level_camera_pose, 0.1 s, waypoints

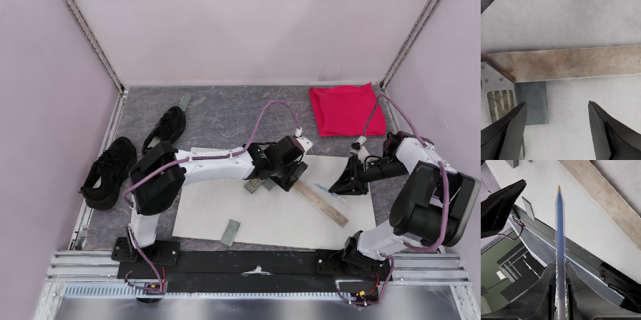R 260 734 314, -74 67 8, 63 73 -27, 9. L 122 772 378, 47 79 39, 69 -5 -73, 60. Camera 851, -2 87 50, 100 3 0
R565683328426567508563573473009 L531693345547579539569495427060

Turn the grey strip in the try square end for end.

R563684324424565502562574474000 L528703344538585537571498430061
